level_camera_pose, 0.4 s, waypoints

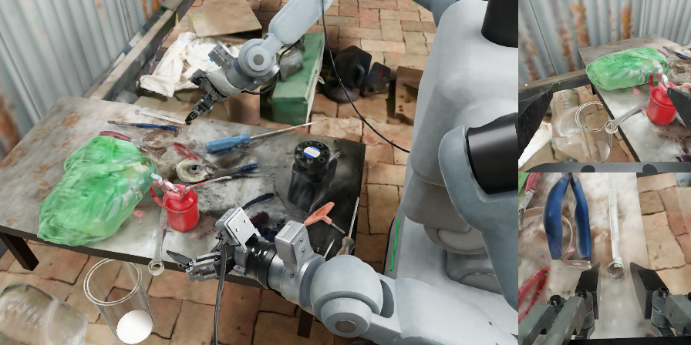R -200 825 1009, -66 74 11, 27 10 96, 29. L -120 613 445, -81 26 53, 56 4 83, 101. Camera 859, 0 72 69, 100 0 0
R450706502434574511527510596029 L470653361419526553556504583101

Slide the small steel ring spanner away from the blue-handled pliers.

R450710502434574512527509596029
